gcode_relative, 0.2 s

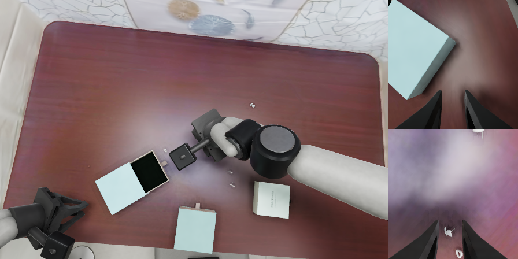R 413 16 47, 0 22 -98, 87 49 11, 23. L 267 313 54, 0 -53 -85, -86 44 -27, 23. Camera 347 67 590, 17 -5 -98, -6 -100 4

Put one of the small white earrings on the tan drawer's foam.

T1 G91 G1 X2.1 Y-5.2 Z-0.8 A-2.0 B-0.1 C-0.5 S23.9
T2 G91 G1 X0.0 Y0.0 Z0.0 A0.0 B0.0 C0.0 S24.0
